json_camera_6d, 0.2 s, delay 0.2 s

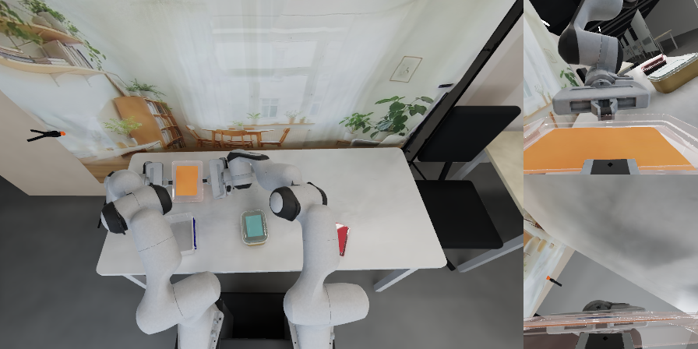R -285 32 1369, -98 15 14, 14 99 -10, 0. L -451 40 1341, 98 0 18, 1 100 -6, 0. Camera 1255, -1 -57 -82
{"right": {"position": [-0.285, 0.032, 1.369], "rotation": [0.156, 0.073, 0.985, 0.139, 0.986, -0.095], "gripper": 0.000}, "left": {"position": [-0.451, 0.040, 1.341], "rotation": [0.181, -0.064, -0.981, 0.012, 0.998, -0.063], "gripper": 0.000}}

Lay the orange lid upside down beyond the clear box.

{"right": {"position": [-0.303, 0.058, 1.398], "rotation": [0.244, 0.339, 0.909, 0.129, 0.917, -0.377], "gripper": 0.000}, "left": {"position": [-0.443, 0.069, 1.390], "rotation": [0.244, -0.373, -0.895, 0.027, 0.925, -0.378], "gripper": 0.000}}
